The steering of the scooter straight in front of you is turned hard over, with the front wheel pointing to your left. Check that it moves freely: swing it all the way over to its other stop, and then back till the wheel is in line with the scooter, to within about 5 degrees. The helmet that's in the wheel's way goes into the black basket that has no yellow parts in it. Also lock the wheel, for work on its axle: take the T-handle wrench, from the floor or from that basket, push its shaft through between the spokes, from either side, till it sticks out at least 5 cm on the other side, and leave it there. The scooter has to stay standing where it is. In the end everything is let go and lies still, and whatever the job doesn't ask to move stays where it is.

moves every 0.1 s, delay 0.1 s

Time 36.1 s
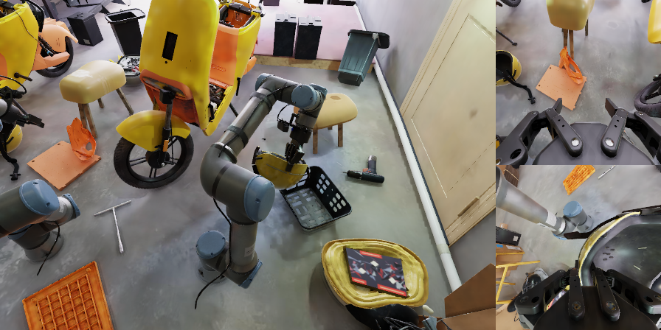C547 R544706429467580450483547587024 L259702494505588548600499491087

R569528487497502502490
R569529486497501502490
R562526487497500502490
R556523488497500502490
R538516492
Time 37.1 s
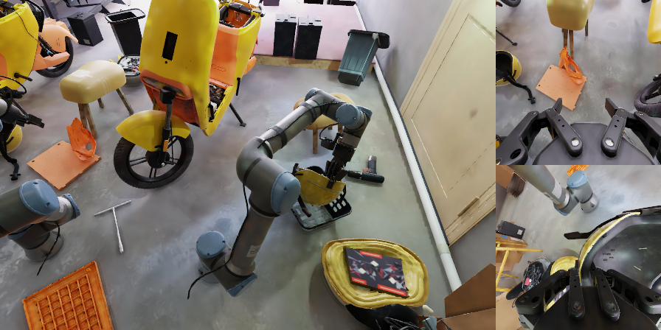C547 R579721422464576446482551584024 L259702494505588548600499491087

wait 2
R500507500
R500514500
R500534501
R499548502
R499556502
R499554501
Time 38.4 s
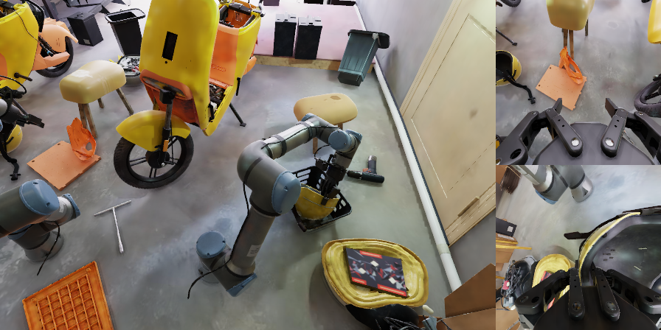C547 R579752422464576446482551584024 L259702494505588548600499491087

R500505501499500500531
R500501501499500500531
R500500501500500500524
R500500500500500500513
hold
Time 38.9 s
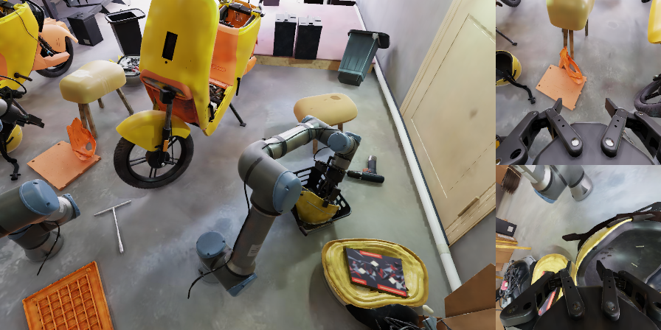C547 R579754423464576446482552584054 L259702494505588548600499491087

hold
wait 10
R502495504 L507502498500502500500
R504490507 L514504496500504499500
R510477516 L533511491501510498500
R513470521501500500500 L546515487501514498500
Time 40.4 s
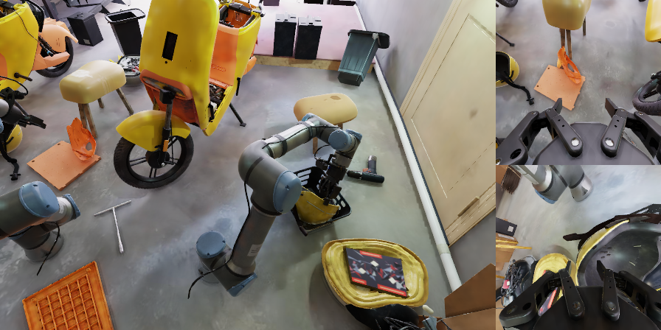C547 R580751424464576446482551584055 L262703493507588548599498488087

R512455523504501497500 L562521482501520497500
R506448518507502495500 L568522480501522497500
R499437513511503491509 L573524478501523496493
R496431510514503490509 L574524478502523496493
R494435507514503489513 L573524478501523496491
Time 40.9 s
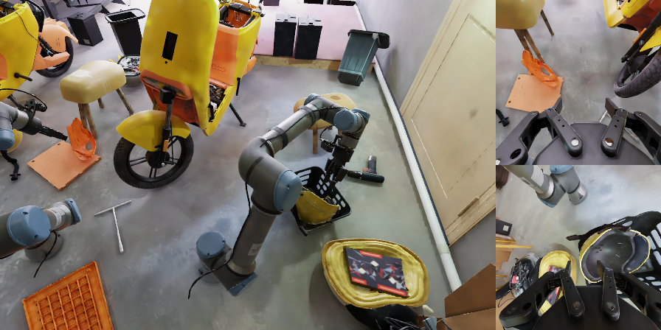C547 R583728432469583454488544589059 L290712485526586544591494458084

R495443506512503491505 L573524478502523497500
R496462503508502494506 L573523478501522497500
R498474503506501496500 L573524478501522496500
R499489501503500498500 L567522480501521496500
R500495501 L560520482501519497500
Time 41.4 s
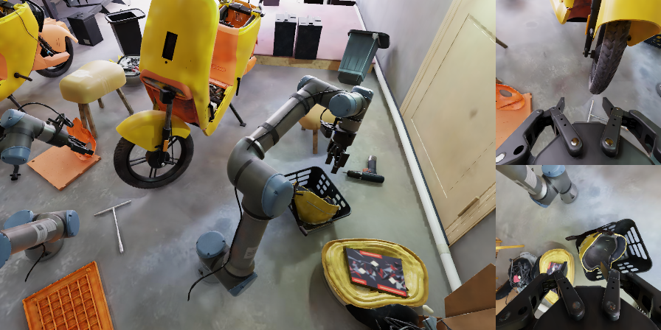C547 R581708434477592468495531595070 L323723475545583533570491429078

L542514488501513498500
L529510491500509499500
L512505496500504499500
L506503498
hold
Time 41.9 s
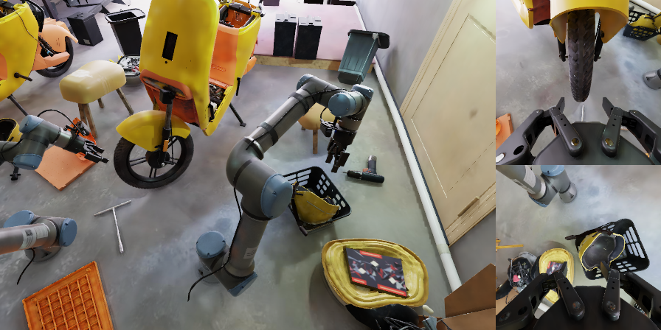C547 R581707434478593469495530595070 L339728470552581526556490418078

hold
hold
L503506502
L506511504
L512523508
L517530511
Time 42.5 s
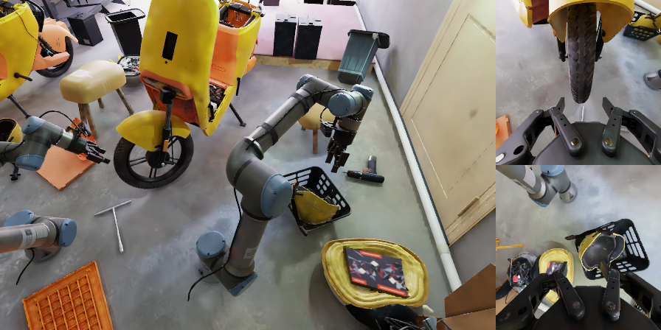C547 R581708434478593469495530595070 L340730471552581526556490418078

L519533510
L517528508
L513521505
L511517504
L506509502
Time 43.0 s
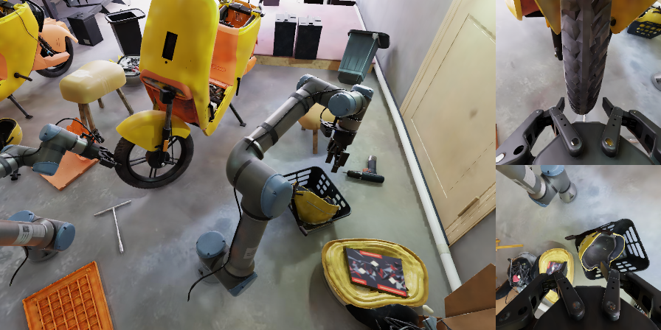C547 R581708434478593469495530595070 L347742475552581526556490418078

L502504501
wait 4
L502499498
L504499495
L504499494
L503500495
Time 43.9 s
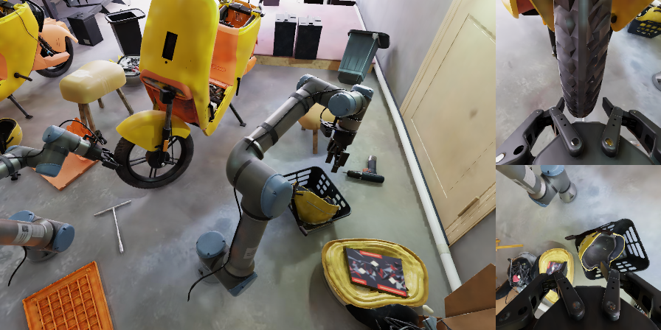C547 R581708434478593469495530595070 L349744475552581526556490418078

L503500495500498501500
L505500495
L507500492501497501500
L508500492501497500495
L510500489502495500495
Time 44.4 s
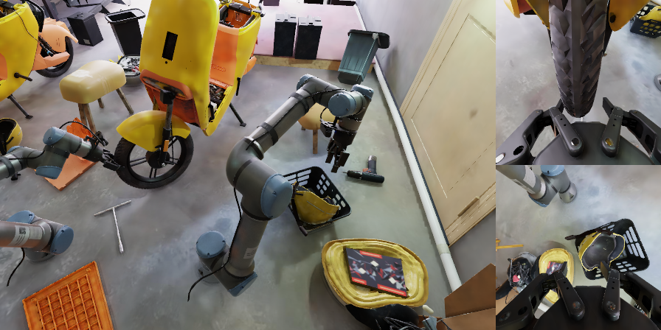C547 R581708434478593469495530595070 L350744473550582528559492420079

L510500489502495501495
L500500500500500500500
L500500500
L490499507
L494500506
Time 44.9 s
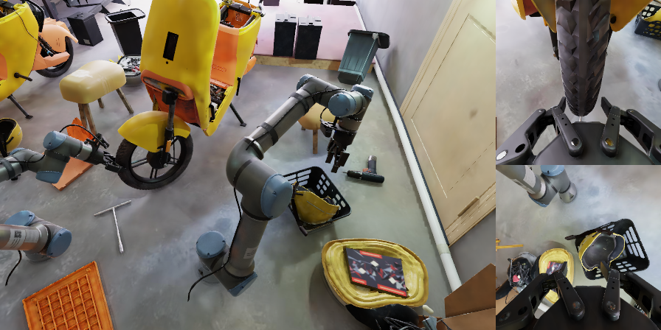C547 R581708434478593469495530595070 L351743471548582532562493422074

hold
hold
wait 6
L503501498501498500500
L505503496
L506504494
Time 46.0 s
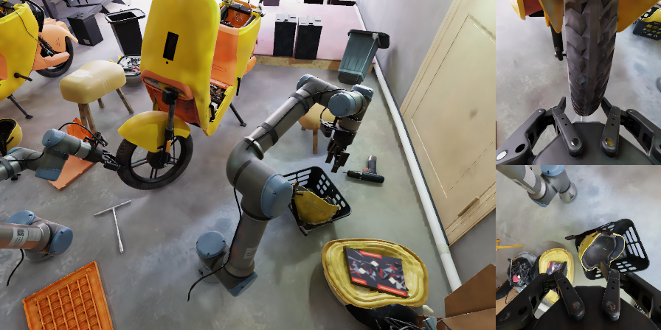C547 R581708434478593469495530595070 L351743472549581532562493422074

L505503494
L504501495499499501500
L504501495
L504501495500498501500
L505501494501498500500
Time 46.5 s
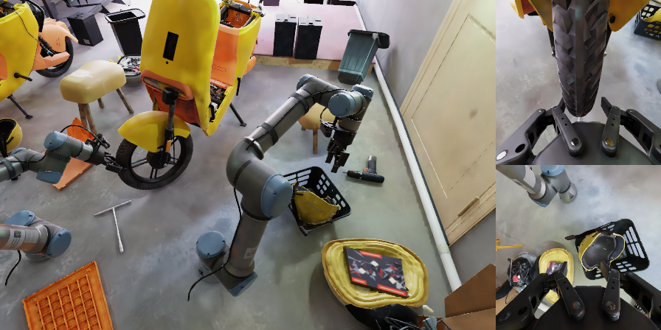C547 R581708434478593469495530595070 L353743470547582532563494423074

L507501492501497500500
L508501491501497501500
L509501490501496501500
L509502490501496501500
L509502490501496501500
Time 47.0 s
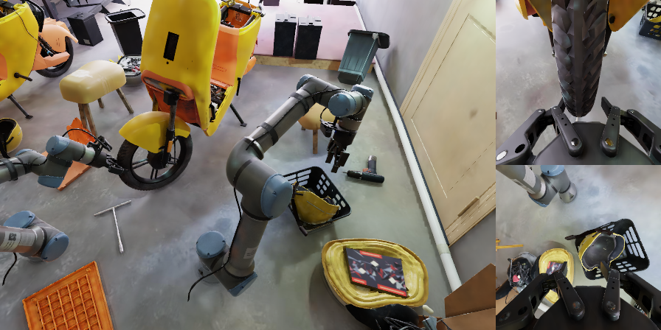C547 R581708434478593469495530595070 L355743467544582538569497427075

L509502490501496501500
L510502490501496501500
L510502491501495501500
L510502491501496501500
L510502490501496501500
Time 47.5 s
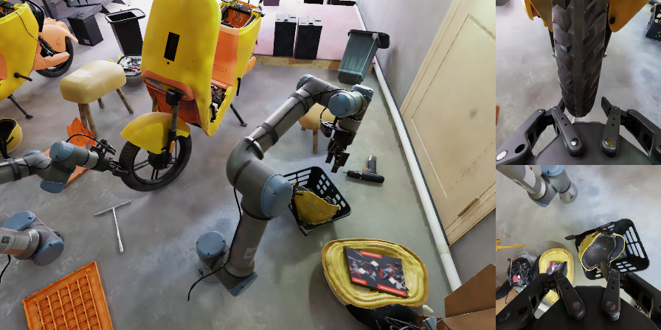C547 R581708434478593469495530595070 L359743464540581543573500432075

L510503491501496501500
L510503490501496501500
L510503491501496501500
L510503490501496501500
L510503491501495501500
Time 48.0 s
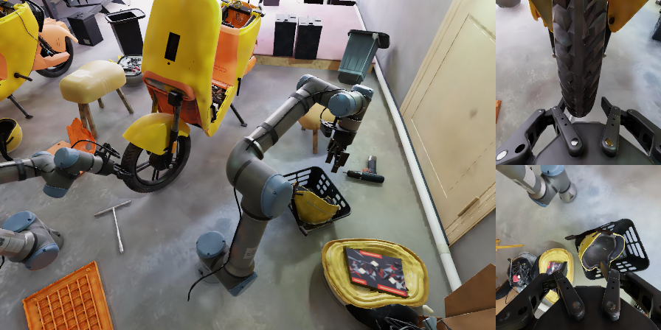C547 R581708434478593469495530595070 L363743461535581548578503437075

L510503491501495501500
L511503492501495501500
L511503492501496501500
L511503492501496501500
L510503492501496502500
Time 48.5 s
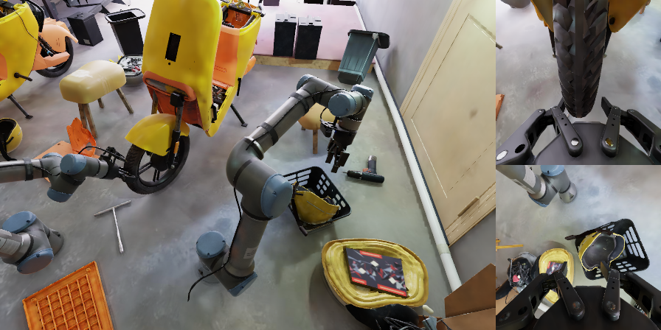C547 R581708434478593469495530595070 L367744458530580552583506444075

L511503492501495502500
L511503492501495502500
L511503492502495501500
L511503493502496501500
L511503493502495501500
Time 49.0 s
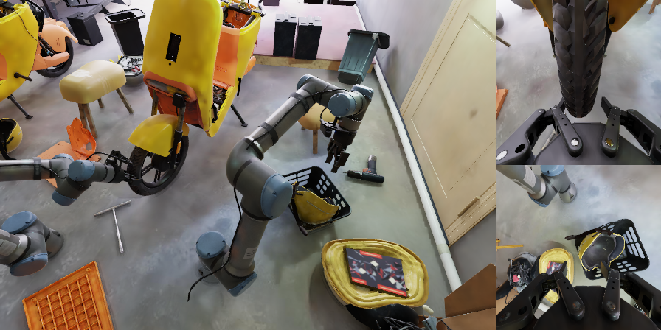C547 R581708434478593469495530595070 L371745455523579557587509451075

L512503493501495501500
L512503493501495501500
L512504493501495502500
L512504493502495502500
L513504493502495502500
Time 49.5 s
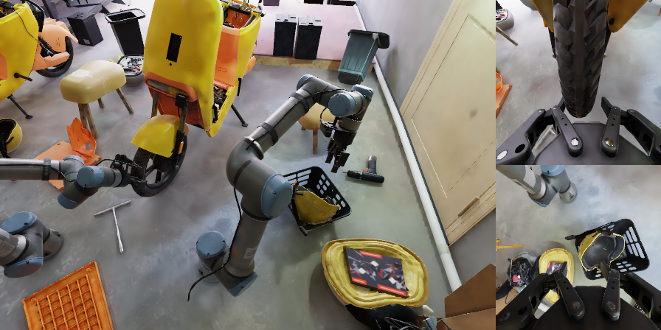C547 R581708434478593469495530595070 L376745452517577561590513459075

L513504493502495502500
L513504493501494502500
L513504494502494502500
L513504494502494501500
L513505494502494501500
